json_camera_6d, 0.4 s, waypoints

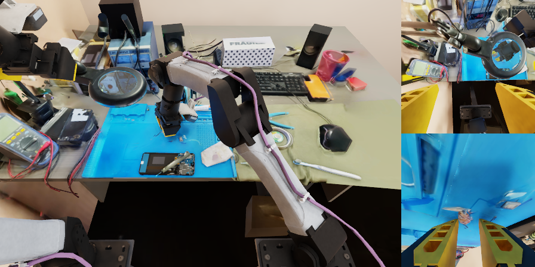R -118 -11 703, -24 72 65, 46 68 -57, 29. L -308 -114 402, -1 20 98, 100 1 0, 93. Camera 560, 0 -62 -78
{"right": {"position": [-0.118, -0.011, 0.703], "rotation": [0.852, -0.165, 0.497, 0.464, 0.677, -0.571], "gripper": 0.029}, "left": {"position": [-0.308, -0.114, 0.402], "rotation": [0.014, -0.981, 0.196, 1.000, 0.014, 0.002], "gripper": 0.093}}

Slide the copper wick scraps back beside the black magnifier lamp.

{"right": {"position": [-0.123, -0.036, 0.682], "rotation": [0.838, -0.170, 0.518, 0.462, 0.725, -0.511], "gripper": 0.029}, "left": {"position": [-0.308, -0.114, 0.401], "rotation": [0.014, -0.981, 0.195, 1.000, 0.015, 0.002], "gripper": 0.093}}
